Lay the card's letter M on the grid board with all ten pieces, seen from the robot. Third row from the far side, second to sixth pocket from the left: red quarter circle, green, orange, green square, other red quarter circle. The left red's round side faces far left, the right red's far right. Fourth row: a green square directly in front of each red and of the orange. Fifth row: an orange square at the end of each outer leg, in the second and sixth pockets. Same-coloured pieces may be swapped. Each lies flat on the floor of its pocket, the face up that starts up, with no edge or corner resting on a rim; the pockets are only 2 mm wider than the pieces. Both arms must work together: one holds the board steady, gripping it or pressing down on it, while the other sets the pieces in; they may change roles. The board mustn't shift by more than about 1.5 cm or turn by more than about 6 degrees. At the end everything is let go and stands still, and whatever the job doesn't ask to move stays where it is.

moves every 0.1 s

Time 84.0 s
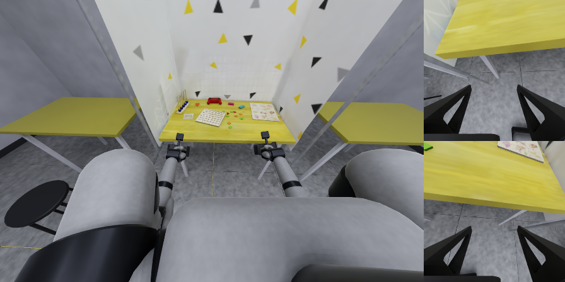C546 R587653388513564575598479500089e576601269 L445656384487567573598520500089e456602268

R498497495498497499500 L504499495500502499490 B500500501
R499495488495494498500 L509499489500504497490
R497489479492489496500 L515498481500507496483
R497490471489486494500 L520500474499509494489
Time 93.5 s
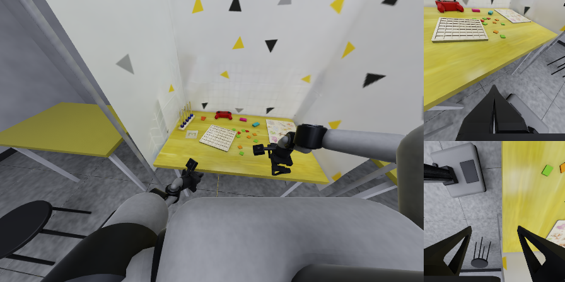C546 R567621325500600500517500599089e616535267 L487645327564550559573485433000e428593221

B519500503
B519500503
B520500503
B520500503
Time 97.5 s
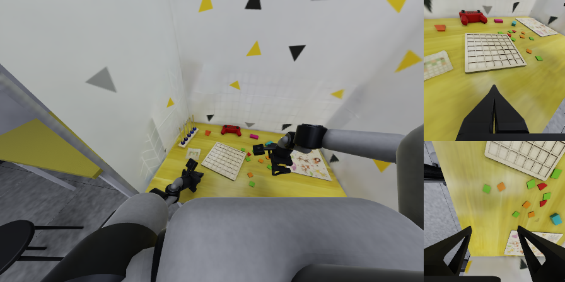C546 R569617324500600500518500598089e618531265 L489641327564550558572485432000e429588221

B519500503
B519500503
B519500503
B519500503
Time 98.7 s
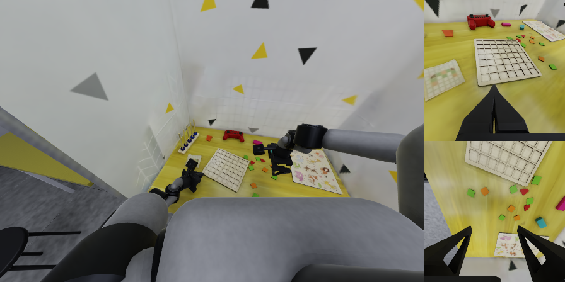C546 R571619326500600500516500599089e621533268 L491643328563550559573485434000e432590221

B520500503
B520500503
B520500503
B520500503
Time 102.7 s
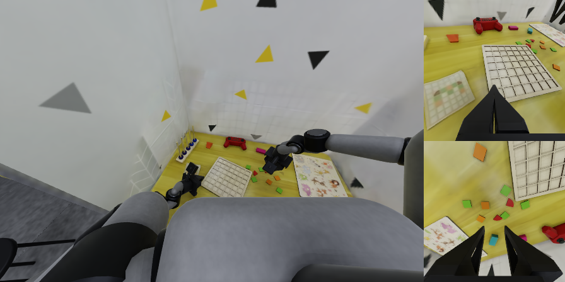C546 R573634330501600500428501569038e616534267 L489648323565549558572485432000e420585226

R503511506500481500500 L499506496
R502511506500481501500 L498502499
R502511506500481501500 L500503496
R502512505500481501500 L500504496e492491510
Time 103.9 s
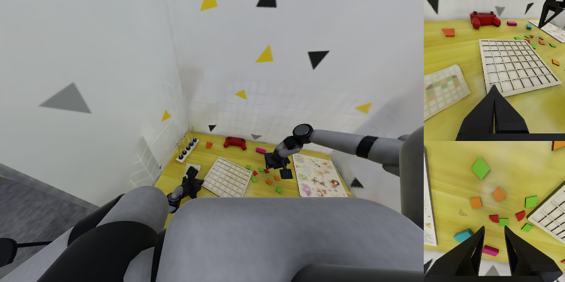C546 R579645336501600501400501491038e611548277 L488651321565550558572485432000e415579233

R500512502500481501500 L500503497
R500513501499481501500 L500507497
R500513501499482501500 L500509498e501502504
R498509500499489501500 L502507499e500500505
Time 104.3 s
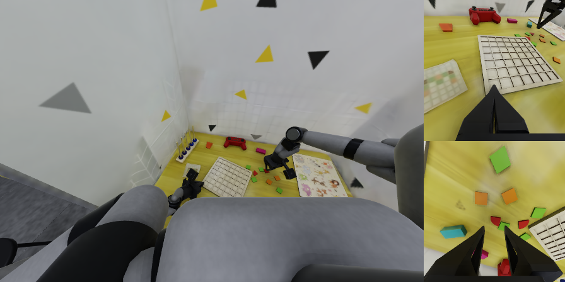C546 R580650337501600501406501466038e609553279 L489654319565550557572483432000e415579234

R497507499499496500500 L500502503
R499507500 L499500504
R499509499499499500500 L500503500
R499507498 L501503499
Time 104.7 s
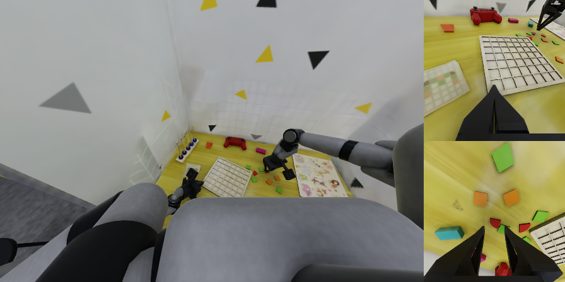C546 R580652337501600501407501464038e608555280 L488654320565550558572485432000e415579235

R498507498 L501504497
R498508499 L500506496
R499507499 L499506496
R499504499 L501504497e499498504
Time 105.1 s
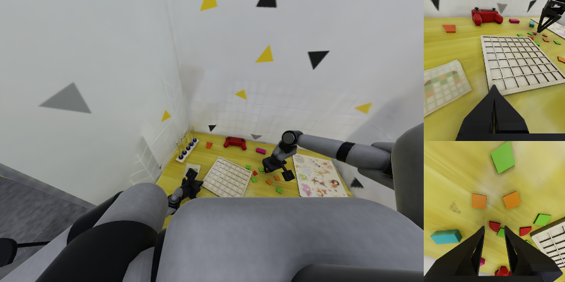C546 R579654337501600500407501463038e608556280 L487654321565549559572485433000e415580234

L501503497e499498504
L500503497
L499502499
L499502499
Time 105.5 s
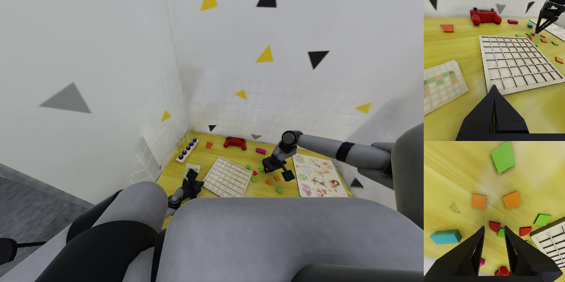C546 R579654337501600500407501463038e607556281 L488654320565548558572484432000e415580235

L499502499
L498502500
L499502499
L499502499
hold
R500504499 L499502499
R501507498500499500500
R500510497
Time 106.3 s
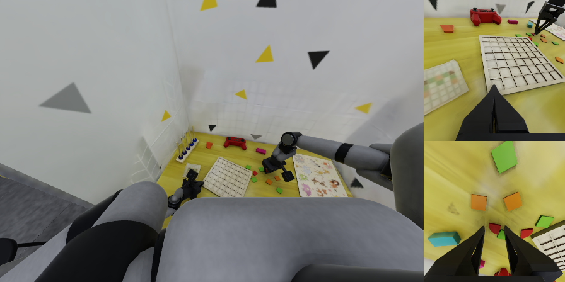C546 R580656337501600500407501463038e607557281 L488654320565548558572485432000e415580235

R500510498
R499507499
R499504499
R499502499500500501479
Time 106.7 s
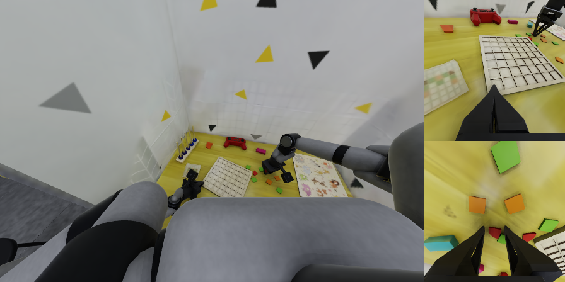C546 R580658337500600500407500463033e607559281 L488654320565548558572485432000e415580235

R500501499500500500480
R500501499500500500490
R500501499500500500495
R501501499500500500495
R501500499500500500495
R501496499500500500505
R500492500
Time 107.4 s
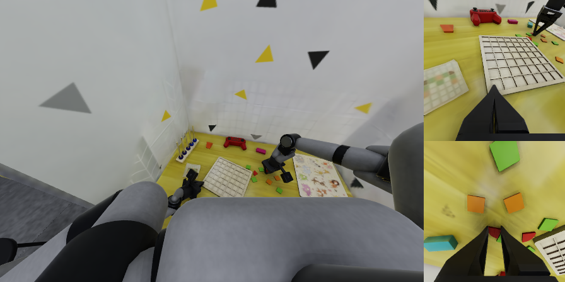C546 R580658337500600500407500463023e607558281 L488654320565548558572485432000e415580235

R497486498499502499500
R493483494498504499500
R481481490497508499500
R475483485496511498500
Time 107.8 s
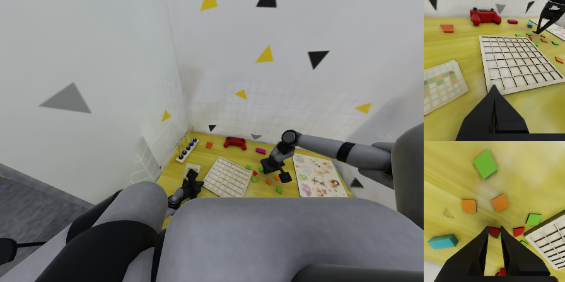C546 R575653333501600496404500472023e608556280 L488654320565548558572485432000e415580235

R476488485496510498500
R476490488497510498500
R473490488497512497500
R473491487497510499500
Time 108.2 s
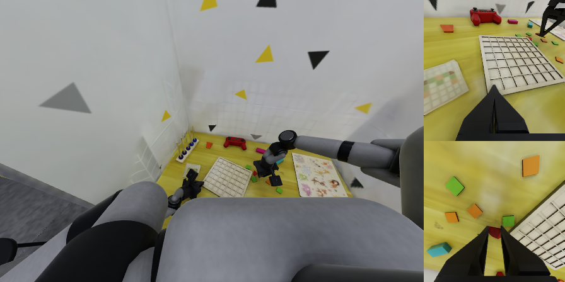C546 R564651326503599490401502488023e607553281 L488654320565548558572485432000e415580235

R473493488497510498500
R470494487496511497500
R470495487496509498500
R467495489497509499500
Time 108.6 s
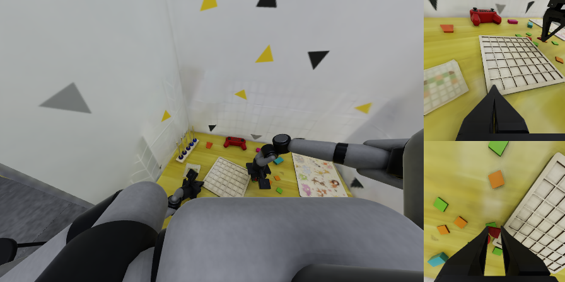C546 R554650321506599484400506504023e606553282 L488654320565548558572485432000e415580235

R467497488497511497500
R467497488496509498500
R470499491497507499500
R476501496498507499500
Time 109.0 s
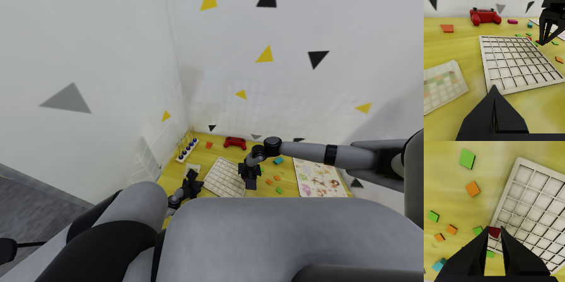C546 R544650319507598481402511518023e604556284 L488654320565548558572485432000e415580235

R478502494497506499500
R481502493497504499500
R488502498498502500500
R492503502498501500500
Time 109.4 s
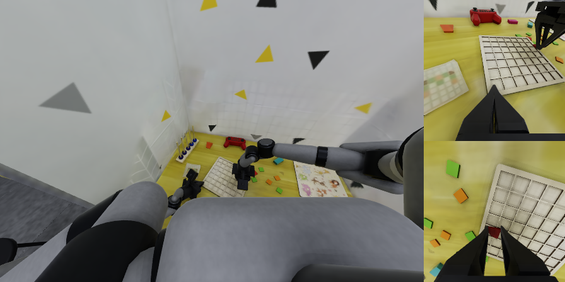C546 R537651318507597478403512523023e601559285 L488654320565548558572485432000e415580235

R494503504
R495503504499502500500
R496500503
R497501503
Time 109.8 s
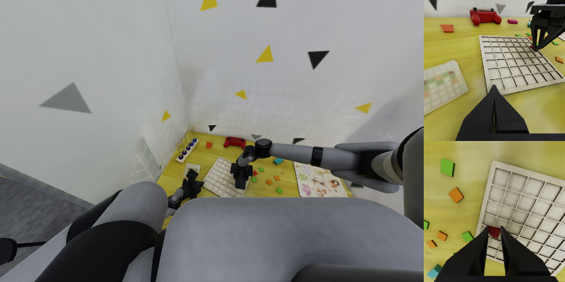C546 R536652319507597478404513524023e599561287 L488654320565548558572485432000e415580235

R497502505
R497501505
R497500501
R498499499e498496504
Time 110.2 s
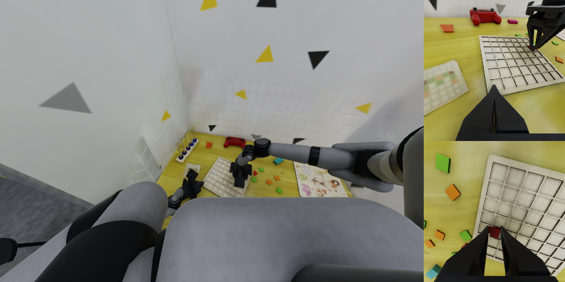C546 R536653321507597477404513525023e598562287 L488655320565548558572485432000e415580235

Re498496503
R498498500
R497497502
R498498501
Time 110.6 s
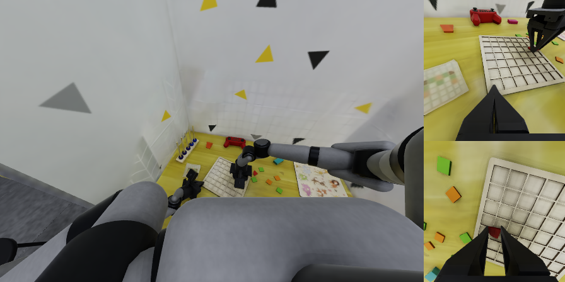C546 R536653320507597476404513525023e598561288 L488655320565548558572485432000e415580235

R499498501
hold
hold
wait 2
R499502502
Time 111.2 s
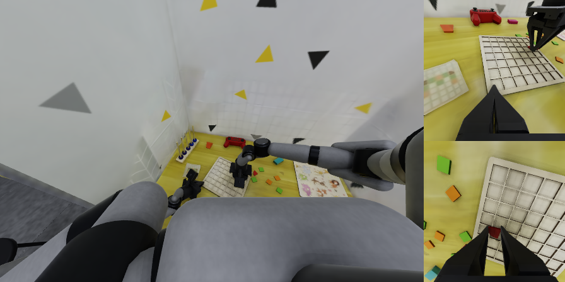C546 R536653320507597477404513524023e598561288 L488655320565548558572485432000e415580235

R499504505
R500505505
R501505505
R500504505
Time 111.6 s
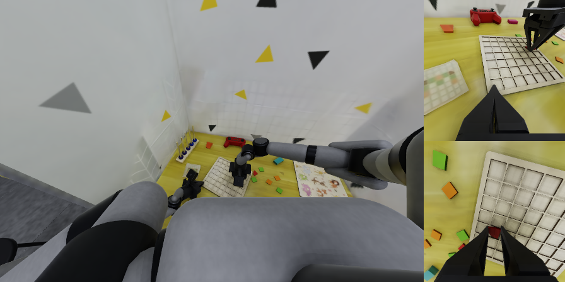C546 R535654322507597476404513524023e596562289 L488655320565548558572485432000e415580235

R500503506
R500502507
R500502506
R501501503
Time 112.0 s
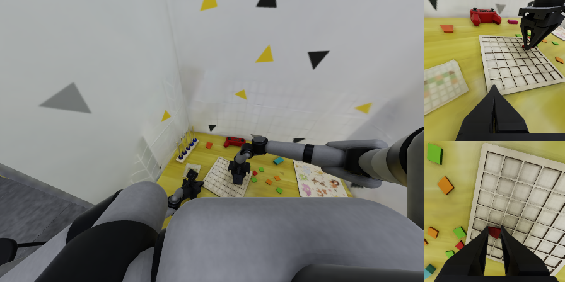C546 R534654325506597477404512524023e595563290 L488655320565548558572485432000e415580235

R501501501
R502502500
R502502500
R502501500
R502501500
R502501500
R502501500
hold
R501501499
R501501499
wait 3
R500498500
R499495500
R502494491
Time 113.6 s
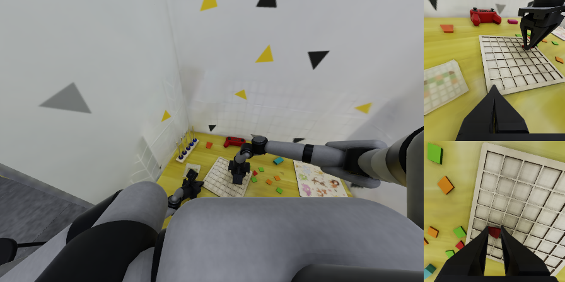C546 R535654325507597477404513525023e596562289 L488655320565548558572485432000e415580235

R505495484500501500500
R507497481500502500500
R506498487
R503496491
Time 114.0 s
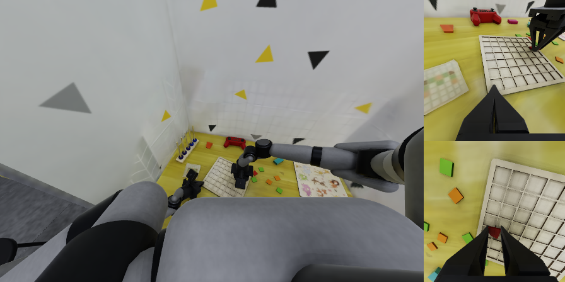C546 R537653319507597476404513526023e599560287 L488655320565548558572485432000e415580235

R501495492
R500496494
R499499501
R498501506
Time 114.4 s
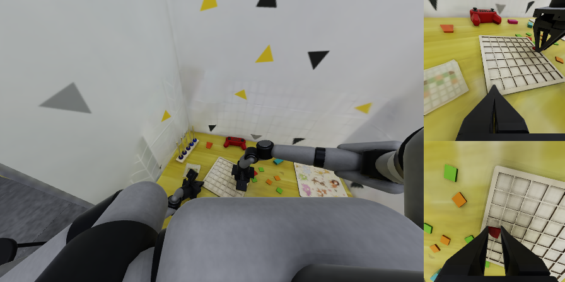C546 R538652317507597476404514526023e600560286 L488655320565548558572485432000e415580235

R496501507
R496502507
R495501508
R496500505e495497505
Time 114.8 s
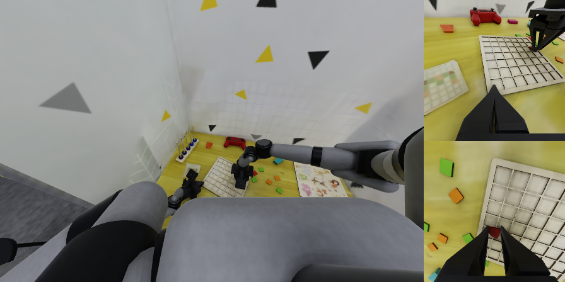C546 R537654319507597476405514527023e599560287 L488655320565548558572485432000e415580235

R496499503e497496504
R496498502
R497498502
R497498501
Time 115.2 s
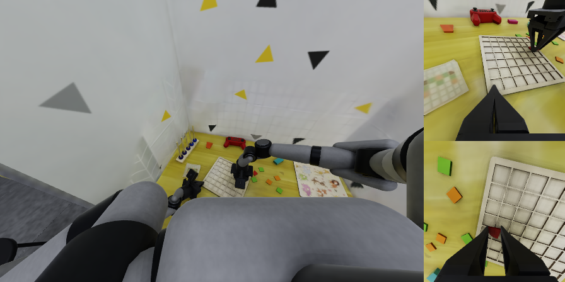C546 R537654320507597476404513526023e598560288 L488655320565548558572485432000e415580235

R497498501
R498498501
R498499500
hold
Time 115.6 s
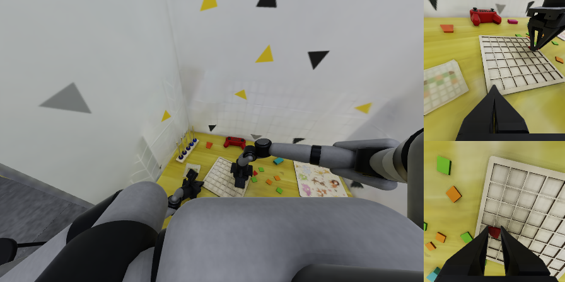C546 R537653320506597477404513526023e598560288 L488655320565548558572485432000e415580235

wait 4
R499501502
R498502505
R499502505
R499503503
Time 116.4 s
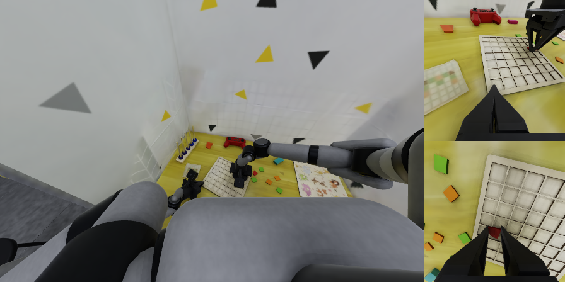C546 R536654321507597476404513526023e597560288 L488655320565548558572485432000e415580235

R499503505
R500502504
R500501503
hold
